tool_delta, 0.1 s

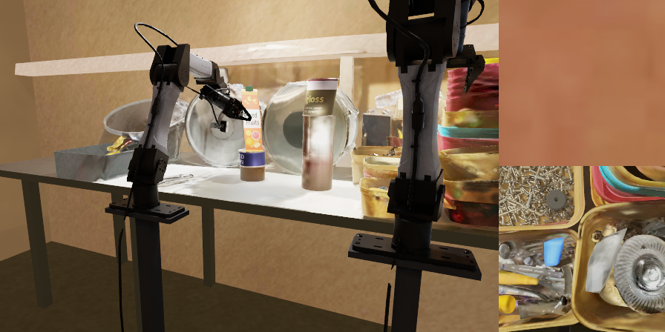R 450 -30 810, 20 88 42, 91 -1 -42, 93. L 3 58 1212, 85 51 -14, 13 6 99, 62. Camera 280, 0 19 98, 100 0 0

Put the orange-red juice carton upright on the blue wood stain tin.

R500500500500500500501 L501501498499501501490
